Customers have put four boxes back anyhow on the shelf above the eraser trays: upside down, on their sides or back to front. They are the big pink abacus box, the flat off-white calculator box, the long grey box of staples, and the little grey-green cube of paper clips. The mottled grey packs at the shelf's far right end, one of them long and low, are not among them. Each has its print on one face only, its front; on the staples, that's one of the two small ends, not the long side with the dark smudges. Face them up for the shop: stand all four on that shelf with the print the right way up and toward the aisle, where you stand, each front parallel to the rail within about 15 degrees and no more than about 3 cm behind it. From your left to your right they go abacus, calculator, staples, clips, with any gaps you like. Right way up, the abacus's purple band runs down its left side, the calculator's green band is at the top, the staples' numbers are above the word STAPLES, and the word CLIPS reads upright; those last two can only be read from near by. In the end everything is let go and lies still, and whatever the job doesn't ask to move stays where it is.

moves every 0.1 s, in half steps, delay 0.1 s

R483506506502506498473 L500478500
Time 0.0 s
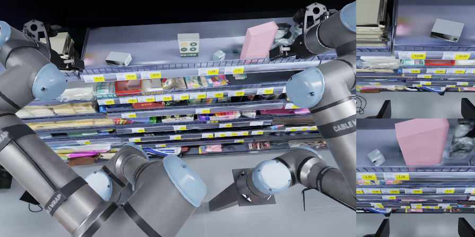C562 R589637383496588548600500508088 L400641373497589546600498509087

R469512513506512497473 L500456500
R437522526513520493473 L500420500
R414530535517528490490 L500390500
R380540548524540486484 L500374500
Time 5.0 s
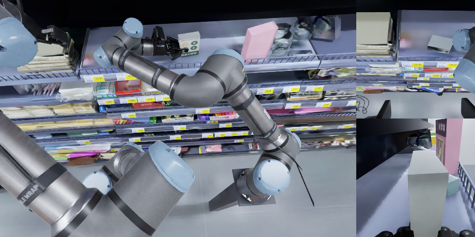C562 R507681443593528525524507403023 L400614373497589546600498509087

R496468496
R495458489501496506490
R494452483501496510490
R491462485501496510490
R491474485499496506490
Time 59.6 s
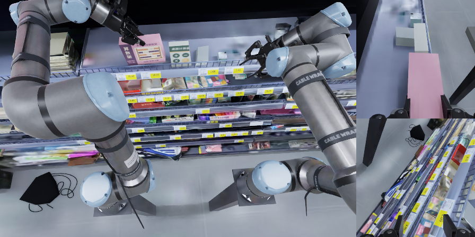C562 R561657385443582510446454570055 L460656427570571501505498400040

hold
hold
R500500500500500500532 L502510500496498504490
R500500500500500500532 L504522504489496507490
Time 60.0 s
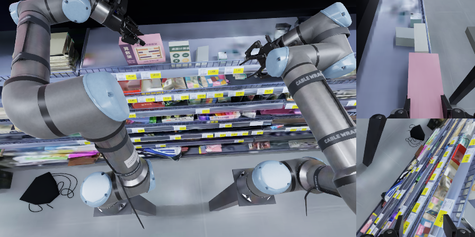C562 R561657385443582510446454570055 L460656427570571501505497400040

R500500500500500500532 L506536505487496511490
R500500500500500500532 L505548507485496510490
R500500500500500500521 L504548504489498509490
R500500500500500500507 L502548504493498505490
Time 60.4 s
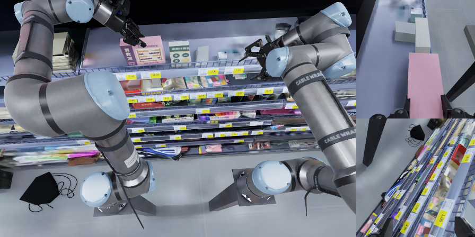C562 R561657385443582510446454570084 L461659428568573499506493400040

L502536502498498504519
L500526500498500502519
L500514500500500500519
L500508500500500500519
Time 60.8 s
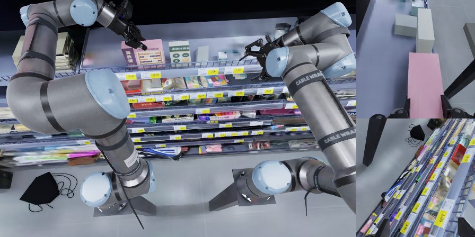C562 R561657385443582510446454570087 L461664428567575498507491401040

L508484503500500500519
L513462507
L520444498500496500500
L523432488500494498500
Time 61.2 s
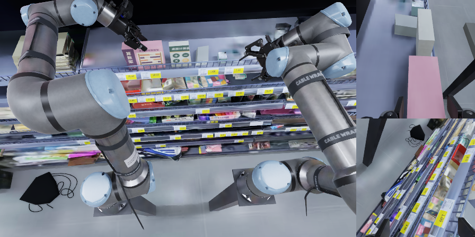C562 R561657385443582510446454570087 L461663428566575498507491401058

L520434458498484498500
L517434429500476498500
L512442407498470502500
L505448394497464506500
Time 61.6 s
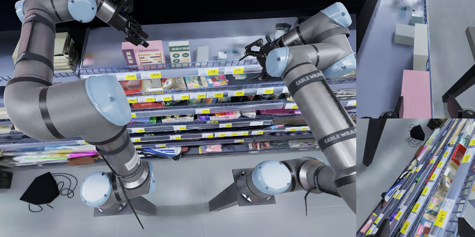C562 R561657385443582510446454570087 L464655424567574501512490401059

L501456398497466508529
L498464407497470508529
L497476433497478506529
L497484455498486504529
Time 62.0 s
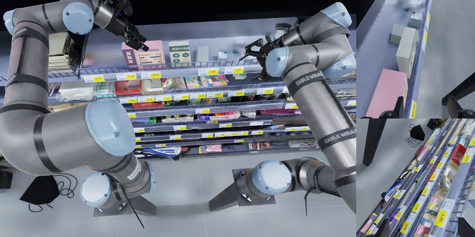C562 R561657385443582510446454570087 L465649413564576509526490404064

L498492476498492502519
L497496488
L499498494
L498498498
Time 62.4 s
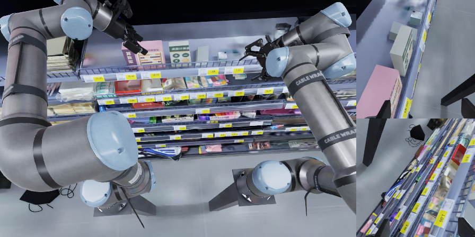C562 R561657385443582510446454570087 L465648409563577511530489405088

hold
hold
hold
hold
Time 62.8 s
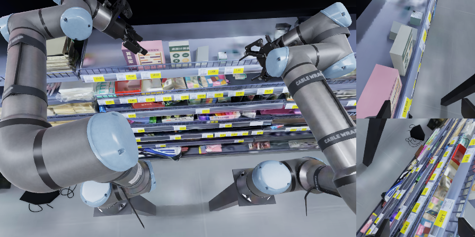C562 R561657385443582510446454570087 L464648408563577511530489405088

hold
hold
hold
hold
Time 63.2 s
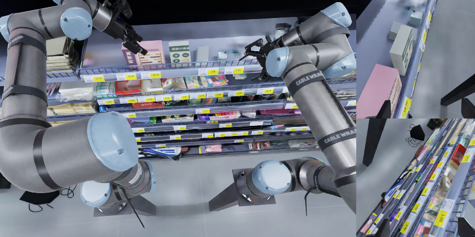C562 R561657385443582510446454570087 L464648408563577511530489405088

hold
hold
hold
hold
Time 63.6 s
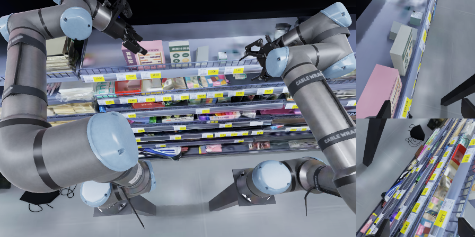C562 R561657385443582510446454570087 L464648408563577511530489405088

done
